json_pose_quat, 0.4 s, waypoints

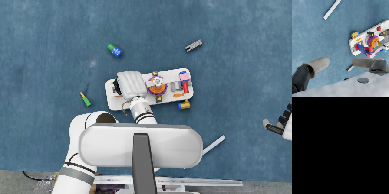R 257 -305 289, 10 42 -90, 14 89 44, 37, tips -2 91 129, -16 123 152, -14 79 81, -30 80 71, -46 83 61. L 382 94 95, 4 1 -100, 97 23 4, 24, tips -1 92 122, 20 116 146, 18 80 82, 34 81 71, 54 79 71. Camera 199 41 1120, 15 0 -99, 1 -100 0
{"right": {"position": [0.257, -0.305, 0.289], "rotation": [0.033, 0.080, 0.971, 0.221], "gripper": 0.037, "thumb": [-0.002, 0.091, 0.129], "index": [-0.016, 0.123, 0.152], "middle": [-0.014, 0.079, 0.081], "ring": [-0.030, 0.080, 0.071], "little": [-0.046, 0.083, 0.061]}, "left": {"position": [0.382, 0.094, 0.095], "rotation": [0.012, 0.621, 0.783, 0.016], "gripper": 0.024, "thumb": [-0.001, 0.092, 0.122], "index": [0.020, 0.116, 0.146], "middle": [0.018, 0.080, 0.082], "ring": [0.034, 0.081, 0.071], "little": [0.054, 0.079, 0.071]}}

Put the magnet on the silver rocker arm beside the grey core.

{"right": {"position": [0.257, -0.306, 0.290], "rotation": [0.034, 0.077, 0.972, 0.220], "gripper": 0.040, "index": [-0.016, 0.121, 0.152]}, "left": {"position": [0.382, 0.096, 0.095], "rotation": [0.008, 0.624, 0.781, 0.020], "gripper": 0.042, "thumb": [0.000, 0.089, 0.126], "index": [0.020, 0.121, 0.148]}}
